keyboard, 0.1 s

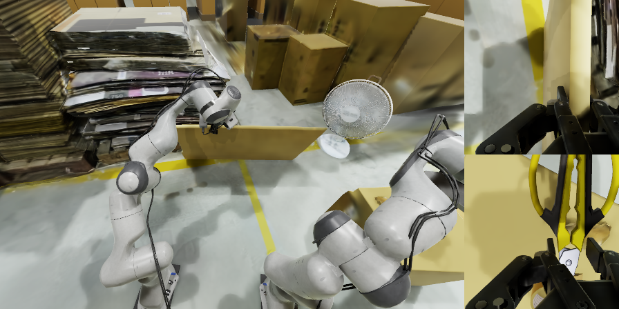R 730 622 322, 1 100 -3, -44 3 90, 40. L -99 664 786, -35 86 36, -2 -40 92, 19. Camera 1152, 2 75 67, 100 -3 0

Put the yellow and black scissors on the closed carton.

R> d11 f3 s9 x39 L> x19
